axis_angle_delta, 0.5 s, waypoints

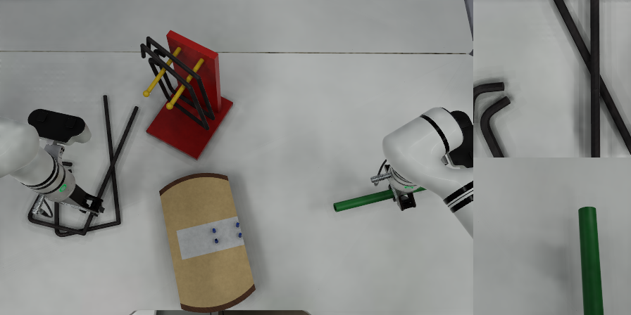R 378 -319 62, 6 -24 -97, -97 -24 0, 18. L 352 282 35, -5 -6 -100, -27 -96 7, 18. Camera 156 -1 864, 34 -1 -94, 0 -100 1

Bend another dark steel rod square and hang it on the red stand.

right position: 0.0 0.0 0.0; gripper: 0.0
left position: -0.1 -0.1 -1.5; rotation: -0.67 -0.59 0.46 0.1; gripper: 1.9
